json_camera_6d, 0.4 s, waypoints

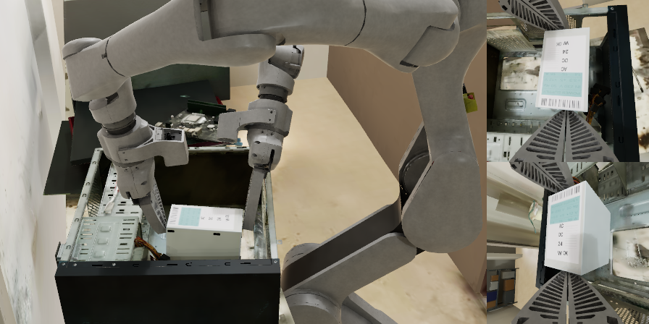R 9 116 1244, -19 96 -19, -7 18 98, 0. L -154 123 1234, 20 77 60, 5 61 -79, 0. Base. Camera 978, 0 -83 -56
{"right": {"position": [0.009, 0.116, 1.244], "rotation": [-0.980, -0.195, -0.031, -0.067, 0.181, 0.981], "gripper": 0.000}, "left": {"position": [-0.154, 0.123, 1.234], "rotation": [0.979, -0.186, -0.086, 0.046, 0.606, -0.794], "gripper": 0.000}, "base": [0.000, 0.000, 0.000]}

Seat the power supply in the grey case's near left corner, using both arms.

{"right": {"position": [-0.002, 0.126, 1.248], "rotation": [-0.976, -0.216, 0.005, -0.032, 0.169, 0.985], "gripper": 0.000}, "left": {"position": [-0.149, 0.133, 1.240], "rotation": [0.977, -0.186, -0.108, 0.026, 0.600, -0.800], "gripper": 0.000}, "base": [0.000, 0.000, 0.000]}
